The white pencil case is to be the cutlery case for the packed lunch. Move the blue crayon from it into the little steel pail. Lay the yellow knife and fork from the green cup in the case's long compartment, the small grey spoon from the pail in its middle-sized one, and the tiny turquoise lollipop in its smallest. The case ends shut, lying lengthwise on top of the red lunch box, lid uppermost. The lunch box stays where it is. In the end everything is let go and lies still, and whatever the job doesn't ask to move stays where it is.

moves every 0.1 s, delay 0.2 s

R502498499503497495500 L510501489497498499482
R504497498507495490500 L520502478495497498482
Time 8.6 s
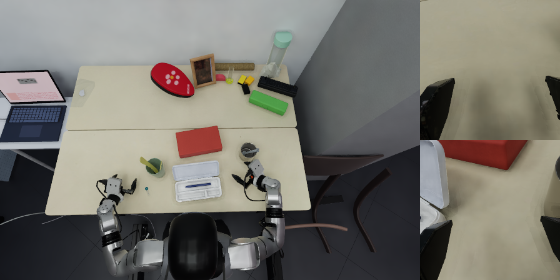C569 R536737309430548553568521570082e562711241 L414739299513551585598506481082e427713220

R504496498507494488500 L523500477495497498489
R503495499508494488493 L525497479496496498480
R504495499509493486493 L528499477494496498481
R504496499508494488500 L526500478494496498489
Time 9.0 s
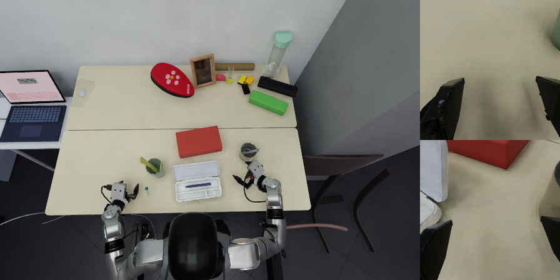C569 R537736308432551553566511574081e563710240 L420740293511555583599504484060e430713213

R504495499508494487495 L527503480493497498480
R505495499509493486500 L530508479492496498481
R505495499508494487500 L528509481493497498489
R505495499509493486500 L520506489495499498500
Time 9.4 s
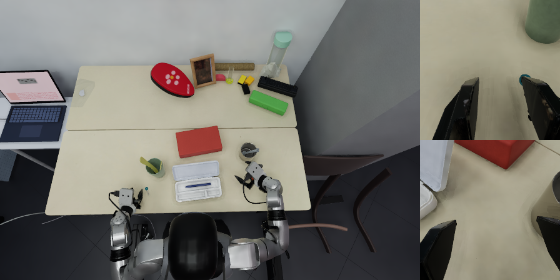C569 R539735308435555553561495579073e565709239 L428740286507561579599501490033e434713208

R506494499510493485500 L509503495
R508494500512491482493 L505503497
R508493502513491481493 L504502498
R508494503513491481492 L503502498
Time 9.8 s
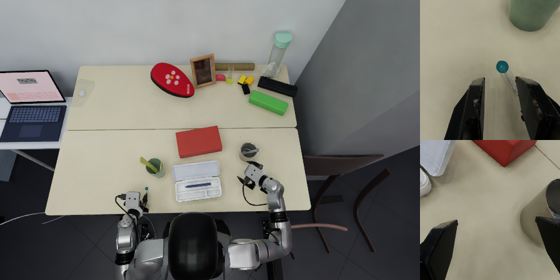C569 R541734307440559554552477582071e567707237 L433742283506564576600500492027e437714206

R508495503512491481495 L503502498
R508495504512491481494 L503502499
R509495504512491481500 L502501499
R510495504512491481494 Le496495497
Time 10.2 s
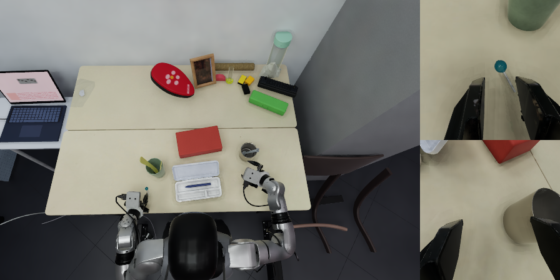C569 R543732308448563557535455582061e568704236 L434742282507564576600500492027e437714206

R510495504512491481495 Le495495497
R511496504512491481493
R512496504512491481500
R513496504512491481494
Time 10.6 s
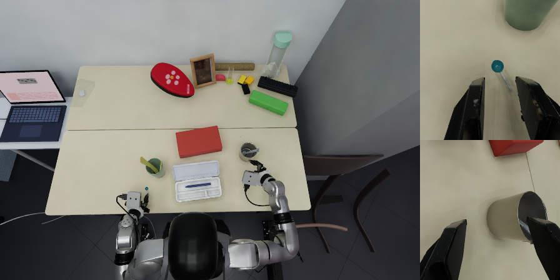C569 R546730309455565561515438577054e570702236 L435742282507564576600499491027e436713205

R513495504512491481500
R513495504512491482494
R513495504512491482500
R513495504512491482494
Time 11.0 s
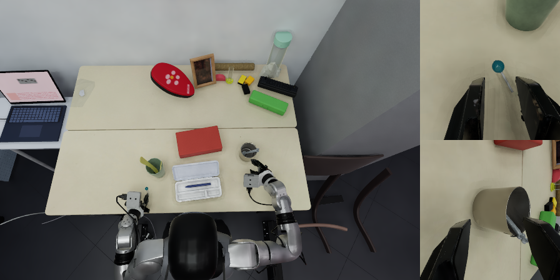C569 R550729311462564566492426567047e571699235 L434742282507564576600499491027e436713205

R514495503511491481500
R514494503511491481494
R515494504511491482500 Le496495498
R515493505512491482494 Le495495498
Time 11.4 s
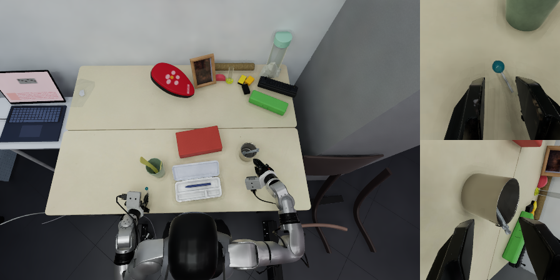C569 R553727312466562571471422555041e572697235 L434742282507564576600499491027e436713205

R516493505512491482495
R516493505512491482494
R515494505510491483500
R512496504507494487500
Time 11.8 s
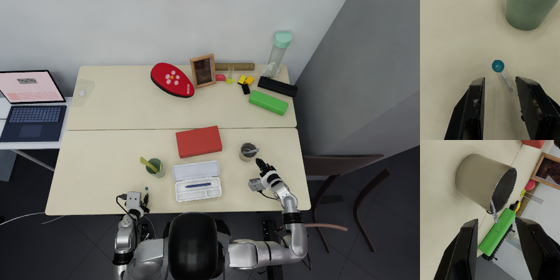C569 R557725314470557576447424537034e573694235 L434742282507564576600499491027e435712205

R509498505505495490495
R508498507505496492495
R509498508506496492500
R509500508505496491500
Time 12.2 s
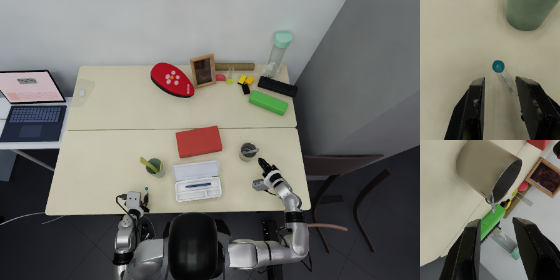C569 R559724315471555578435429526029e573693235 L434742282507564576600499491027e435712205

R508500506504497493500
R506500504502499496500
R505499502 Le497496499
R503498502 Le497496499
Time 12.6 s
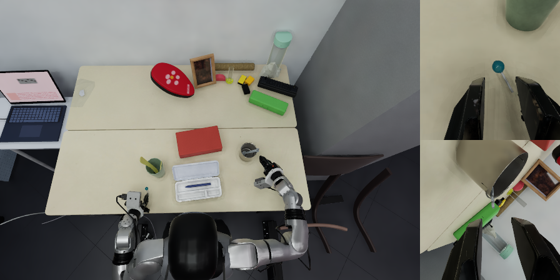C569 R561724318471553580427434518027e573693238 L434742282507564576600499491027e434712205

R502498501
R503498501
R503497501
R503497501
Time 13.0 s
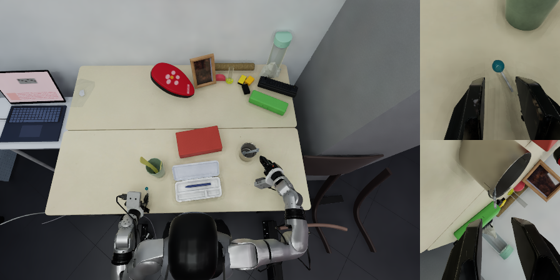C569 R561725318472553580426435517027e573693238 L434742282507564576600499491027e434711205

R502497501
R502498501
hold
hold
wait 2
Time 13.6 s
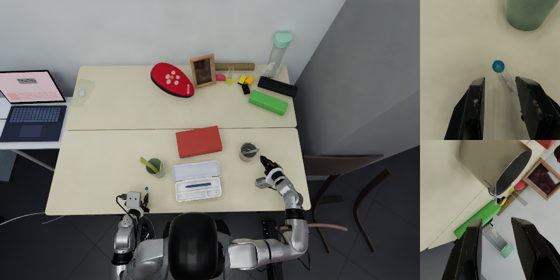C569 R562724318472553580427434518027e573693238 L434742282507564576600499491027e434711205

L501503503500494501500
L502506506501488501500
R497504510500494499500 L505507506500486501500
R495508519500490499500 L504506505500488501500
R495517519498488499500 L503505503499490502500
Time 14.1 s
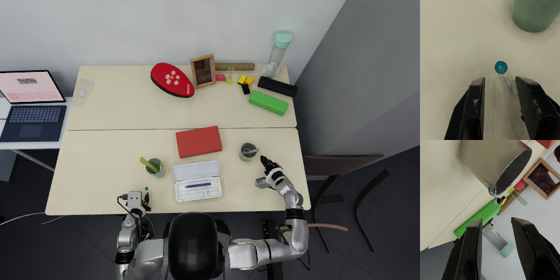C569 R562724319472552581427434516027e573693239 L434743283500564577600499501027e436714206

R498523507495492499500 L502504502500493502500
R498522504494496499500 L502504504500497501500
R496517504496498499500 L501504506
R493514506 L500504507e495500505
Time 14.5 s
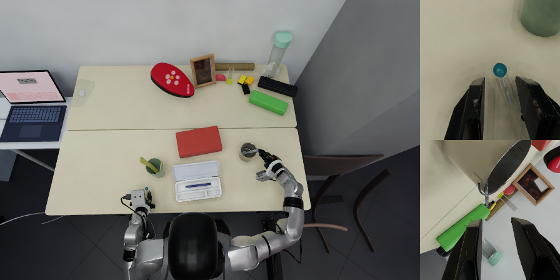C569 R560724326464550579425434507027e570693248 L435745285491564576599500512027e441718208

R495511504 L500504505e494498503
R495508505 L501503504
R495507506 L503503505
R494508506 L502502506
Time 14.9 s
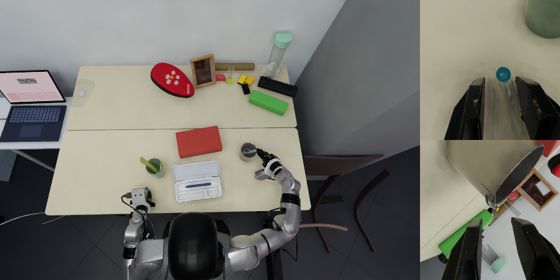C569 R559728328463552577425435508027e568695251 L434747286489564576599502513027e440718209

R495508505 L502502505
R495507504 L501502504
R496505502499499500474 L501501503500500501473
R496504501499499500474 L500499502500500501473
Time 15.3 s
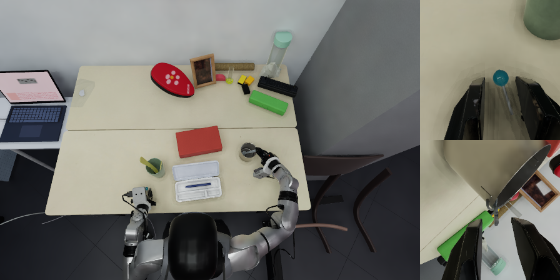C569 R559730330463552577425435508027e567695254 L435748288490565576599500513027e439718210

R496503500499499500487 L500499501500501501486
R495503500 L501499501501501500488
R495503500 L501499501501501500488
R495503500 L500499501501500500488
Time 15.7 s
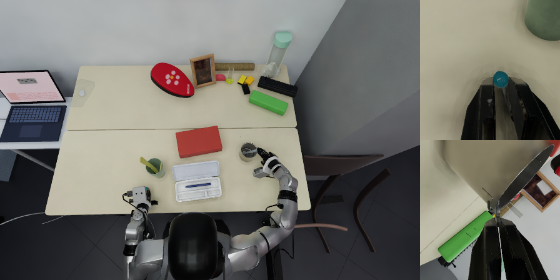C569 R559730330463552577425435509002e566695254 L435748288490565576599501513012e439719211

R496502500
R497502499
R498502499
R498502499
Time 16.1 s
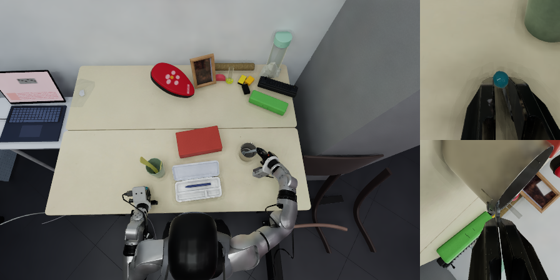C569 R558730331463552577425435508002e566695254 L435748288490564576599501512012e439719211

R500502499
R500502499
R500502499
R500502499
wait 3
R500496499 L500495500
R500491500 L500489499
R500477500 L507478501499503500490
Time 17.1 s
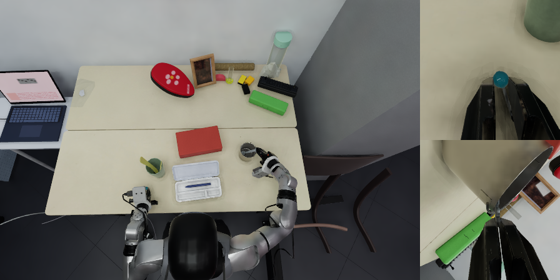C569 R558730331463552577425435508002e566695254 L435748288490564576599501512012e439719211

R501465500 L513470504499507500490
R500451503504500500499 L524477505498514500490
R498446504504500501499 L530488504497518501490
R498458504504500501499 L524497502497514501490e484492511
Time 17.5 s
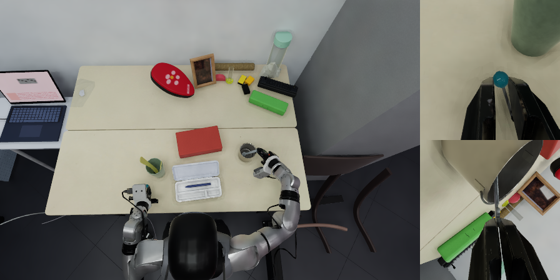C569 R558726329464556574424436511002e568693254 L438740290494564577600501507012e438719215

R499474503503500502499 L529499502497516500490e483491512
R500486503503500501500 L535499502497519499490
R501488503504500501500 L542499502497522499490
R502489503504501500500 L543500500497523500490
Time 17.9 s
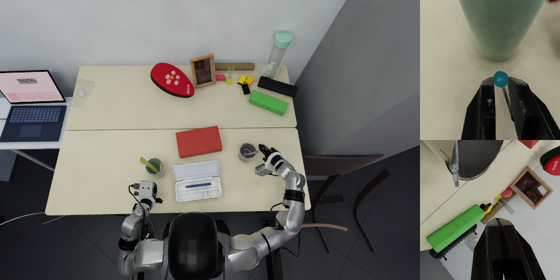C569 R557717329463556574424436510000e569689253 L445738291505566575600503491012e433718219

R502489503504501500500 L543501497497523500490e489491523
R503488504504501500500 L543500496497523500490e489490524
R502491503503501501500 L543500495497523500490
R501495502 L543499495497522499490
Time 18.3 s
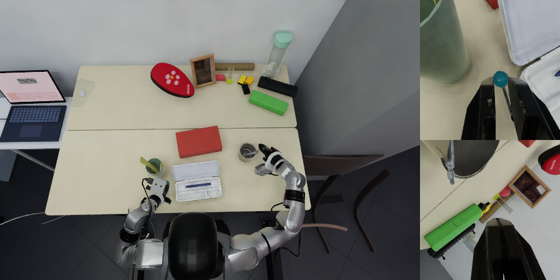C569 R557715330463555575424436509000e569689253 L461736293527567569592503461012e430716228

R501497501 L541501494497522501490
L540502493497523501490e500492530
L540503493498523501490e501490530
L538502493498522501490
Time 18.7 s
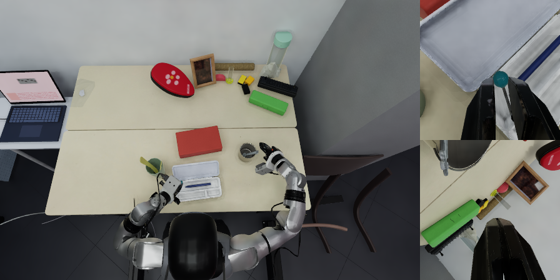C569 R557713330463553576424435508000e569688253 L476735293545567559578502438012e429714239

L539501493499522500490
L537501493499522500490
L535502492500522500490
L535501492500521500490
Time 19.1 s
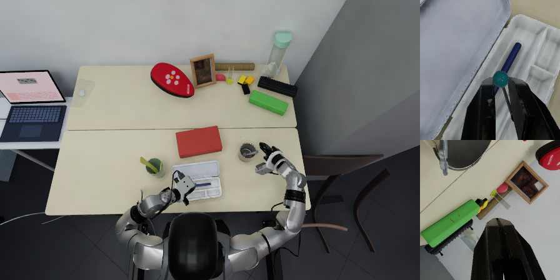C569 R557713330463553576425435508000e569688253 L490735290559568543558502418012e431712249

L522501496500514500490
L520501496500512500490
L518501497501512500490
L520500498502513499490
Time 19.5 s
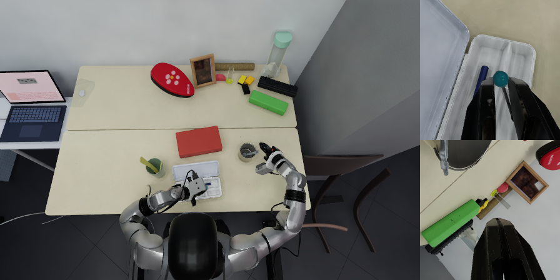C569 R557713330463553576425435508000e569688253 L501735287568568528537500407012e434710257

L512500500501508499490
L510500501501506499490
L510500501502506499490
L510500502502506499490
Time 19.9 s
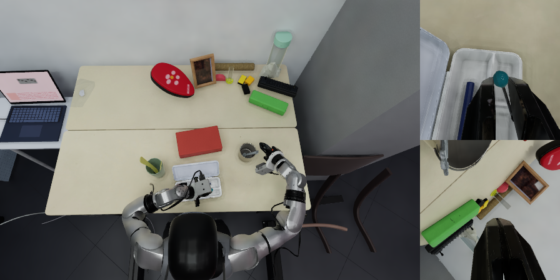C569 R557713330463553576425435508000e569688253 L507737285572567518525500403012e436708260

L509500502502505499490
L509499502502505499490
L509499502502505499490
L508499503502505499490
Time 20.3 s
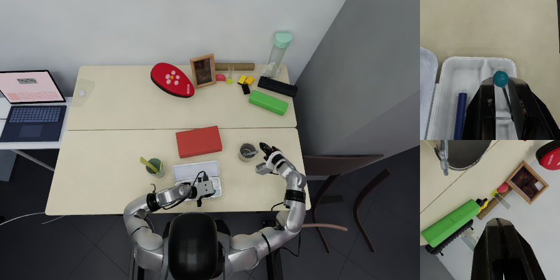C569 R557713330463553576425435508000e569688253 L510738284573567513518500402012e438708261

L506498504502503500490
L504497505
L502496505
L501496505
